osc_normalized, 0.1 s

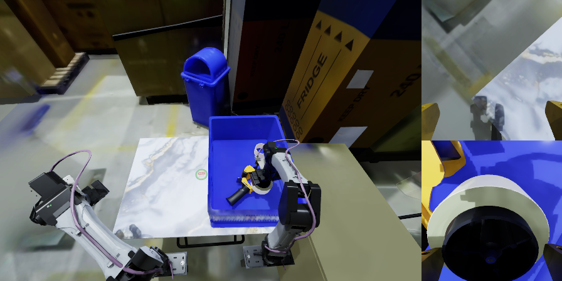R 309 -279 81, -2 -2 -100, 15 -99 1, 90. L 190 456 285, 35 38 -86, 74 -68 0, 94. Camera -47 16 889, 62 -4 -78, -7 -100 -1

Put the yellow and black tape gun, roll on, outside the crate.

[0.000, 0.000, 0.000, -0.006, -0.001, -0.002, -0.90, 0.000, 0.000, 0.000, 0.000, 0.000, 0.000, -1.00]
